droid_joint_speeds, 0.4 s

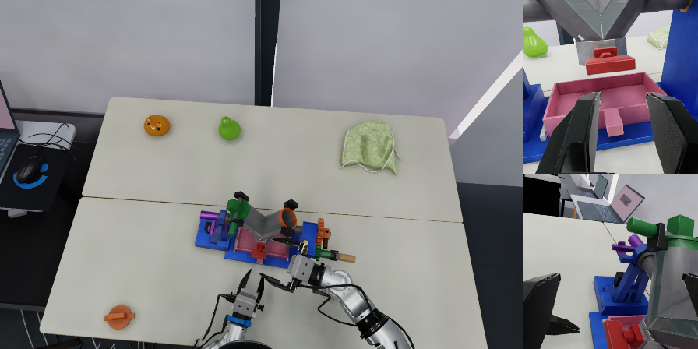R joints -44 -62 35 -17 54 3 32, 291 -25 211, 34 93 -12, 92 -30 24, 81. L joints -7 20 -48 -15 -3 -2 37, 276 9 91, 96 -26 3, -26 -96 -7, 30. Camera 39 -18 1109, 47 3 -88, 6 -100 0

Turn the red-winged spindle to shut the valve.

[0.00, 0.00, 0.00, 0.00, 0.00, 0.00, 0.00, 0.00, -0.28, -0.35, 0.13, 0.55, -0.01, -0.25, 0.14, 0.28]
